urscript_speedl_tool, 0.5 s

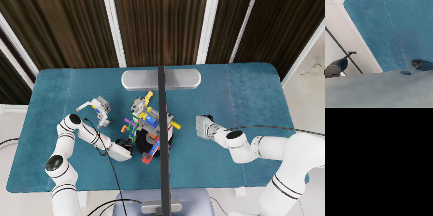R 224 981 451, 69 71 14, -69 60 41, 102, tips -15 70 143, -23 159 148, -24 69 86, -40 74 74, -55 78 62. L -173 1151 461, 26 63 73, 50 56 -66, 15, tips -13 98 114, 3 116 148, 10 72 83, 28 75 80, 45 79 71. Camera 1238, -1 87 49, 100 1 0

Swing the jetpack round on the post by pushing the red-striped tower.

speedl(in_tool([0.000, 0.000, 0.000, 0.00, 0.00, 0.00]), a=5) # right
rq_move(0) # right
set_thumb([0.000, 0.000, 0.000]) # right
set_index([0.000, 0.000, 0.000]) # right
set_middle([0.000, 0.000, 0.000]) # right
set_ring([0.000, 0.000, 0.000]) # right
set_little([0.000, 0.000, 0.000]) # right
speedl(in_tool([-0.007, 0.008, 0.008, 0.16, 0.20, -0.04]), a=5) # left
rq_move(255) # left
set_thumb([0.000, 0.000, 0.000]) # left
set_index([0.000, 0.000, 0.000]) # left
set_middle([0.000, 0.000, 0.000]) # left
set_ring([0.000, 0.000, 0.000]) # left
set_little([0.000, 0.000, 0.000]) # left
